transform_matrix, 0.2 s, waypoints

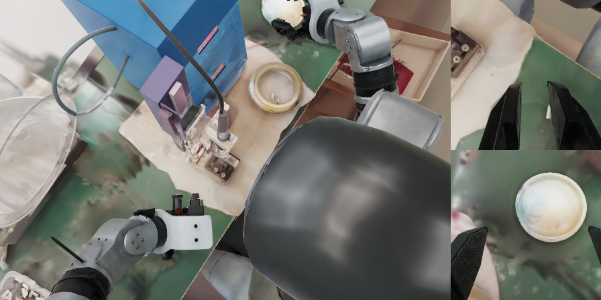R 205 -366 64, 66 -30 -69, -48 -87 -8, 82. L 145 57 46, -37 -44 -82, -57 80 -18, 20. Camera 98 51 718, 11 -18 -98, -85 -53 0
right matrix: 0.584 -0.478 0.656 0.205 -0.382 -0.875 -0.298 -0.366 0.716 -0.077 -0.693 0.064; gripper: 0.082
left matrix: -0.733 -0.570 -0.372 0.145 -0.400 0.803 -0.442 0.057 0.551 -0.175 -0.816 0.046; gripper: 0.020

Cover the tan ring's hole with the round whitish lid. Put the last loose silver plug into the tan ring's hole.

right matrix: 0.569 -0.645 0.510 0.209 -0.496 -0.764 -0.413 -0.375 0.656 -0.018 -0.754 0.037
left matrix: -0.772 -0.501 -0.391 0.161 -0.431 0.865 -0.257 0.076 0.467 -0.030 -0.883 0.042; gripper: 0.021
